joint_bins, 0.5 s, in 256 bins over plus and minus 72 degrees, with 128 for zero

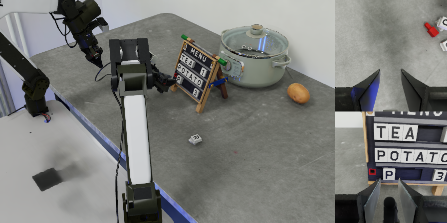R joints 61 129 86 1 59 37, 387 85 77, 93 -8 -37, -9 -100 0, 27. L joints 3 63 45 -52 5 16, 237 297 99, 33 -7 -94, -23 -97 0, 31. Camera -263 -715 736, 49 62 -61, 78 -62 0

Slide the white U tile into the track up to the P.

110 97 116 67 79 150 96 128 128 128 128 128 128 90
